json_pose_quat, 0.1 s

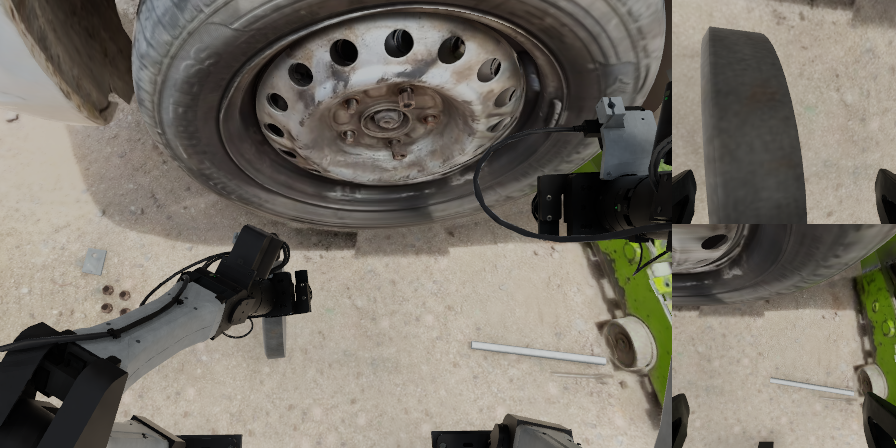R 270 -291 466, 45 0 -89, 1 -100 0, 98. L 257 93 158, 26 -25 -93, 3 -96 26, 97. Camera 20 -16 981, 41 1 -91, -1 -100 -2
{"right": {"position": [0.270, -0.291, 0.466], "rotation": [0.001, 0.972, 0.007, 0.234], "gripper": 0.098}, "left": {"position": [0.257, 0.093, 0.158], "rotation": [0.130, 0.983, 0.032, 0.128], "gripper": 0.097}}

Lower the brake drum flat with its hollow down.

{"left": {"position": [0.256, 0.103, 0.155], "rotation": [-0.006, 0.990, 0.018, 0.137], "gripper": 0.096}}
